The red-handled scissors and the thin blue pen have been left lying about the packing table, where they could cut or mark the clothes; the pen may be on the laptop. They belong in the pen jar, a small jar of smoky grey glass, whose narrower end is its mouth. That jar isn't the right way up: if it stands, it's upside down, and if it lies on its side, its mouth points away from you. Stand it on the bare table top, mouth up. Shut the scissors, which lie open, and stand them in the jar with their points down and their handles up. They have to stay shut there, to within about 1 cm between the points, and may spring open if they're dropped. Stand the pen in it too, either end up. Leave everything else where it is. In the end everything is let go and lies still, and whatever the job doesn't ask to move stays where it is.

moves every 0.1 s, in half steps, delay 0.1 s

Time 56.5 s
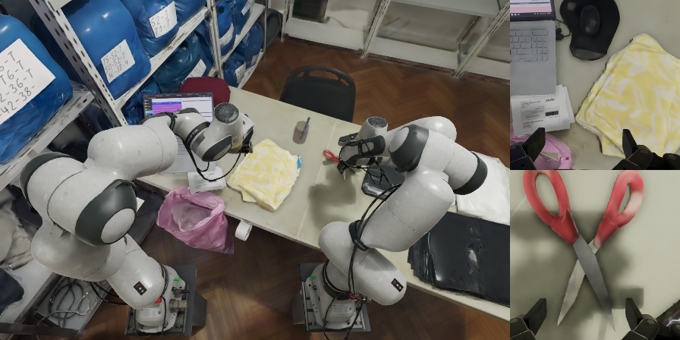C560 R618793419500600500595500532089e612643337 L483737404500597526600500501089e422620301

hold
hold
L505502503
L505504503
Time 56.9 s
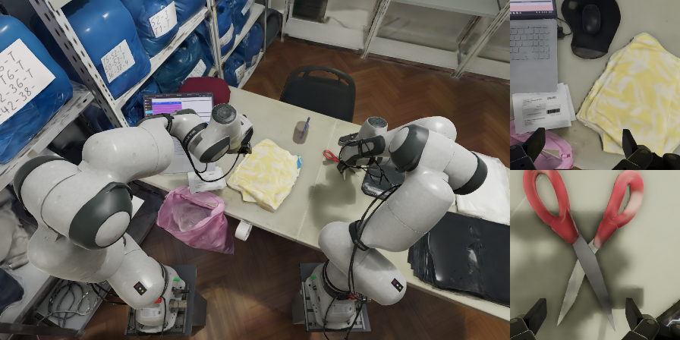C560 R618793419500600500595500532089e612643337 L482737403501597526600499501089e421619300

L502502504
L501502505
L501502505
L501502505
L501502505
L501502505
L501502505
L501502505
L501502505
L502500504
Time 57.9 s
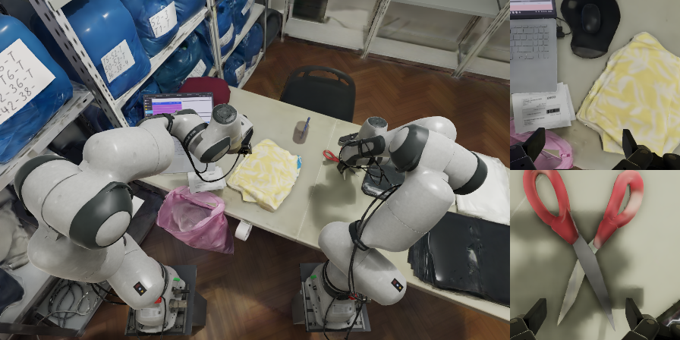C560 R618793419500600500595500532089e612643337 L482737403500597526600499501089e421619300

L502500504
hold
hold
hold
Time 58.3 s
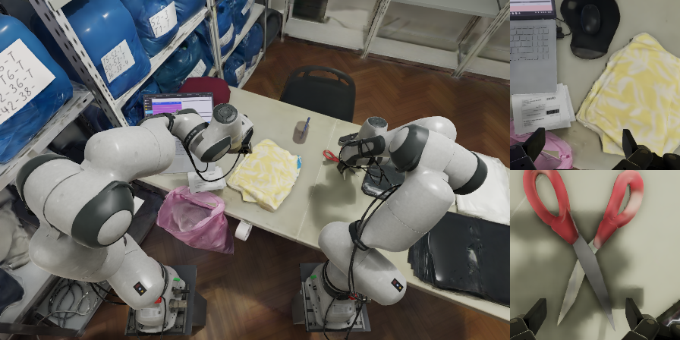C560 R618793419500600500595500532089e612643337 L483737404500597526600500501089e421619300

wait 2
R500506500
R501512498498502499500
R501512498
R502516501500504500500
R502518501
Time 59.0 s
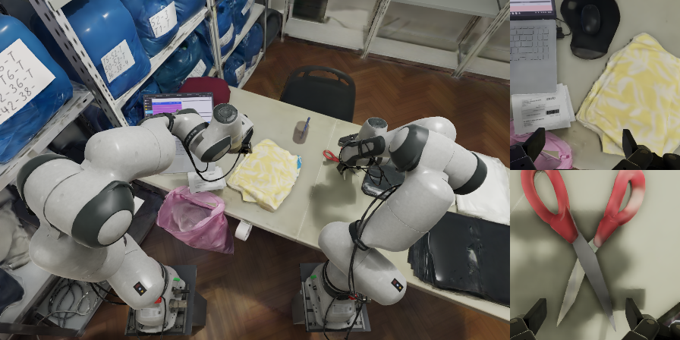C560 R618794418499600500595501531089e612644338 L483737404500597526600499501089e421619301

R501516503
R500514504
R499514506
R499514506
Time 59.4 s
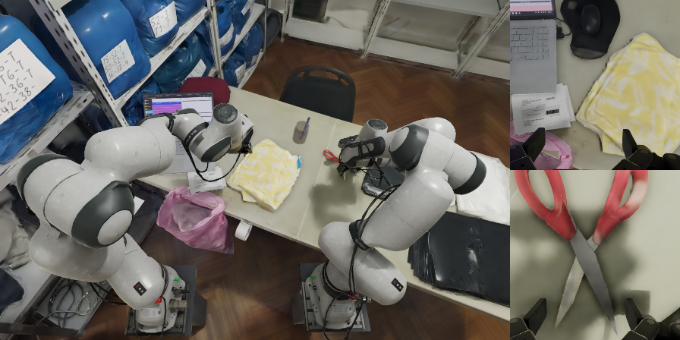C560 R618796418499600499595502531089e613645339 L483737404500597526600499501089e421619301

R500516507
R500516507
R500516507
R500520507
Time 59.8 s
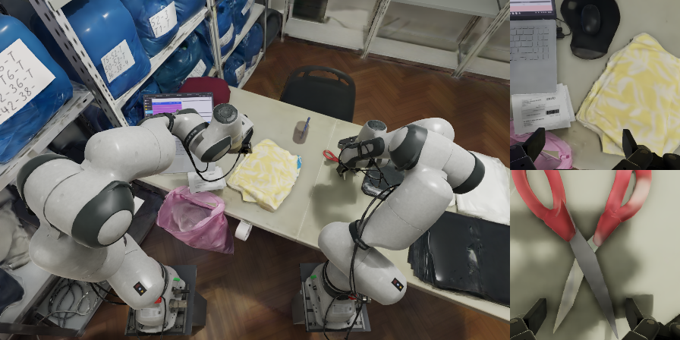C560 R618797418499600499595502531089e613645340 L483737404500597526600500501089e421619301

R499524506
R500500500500500500500
hold
hold
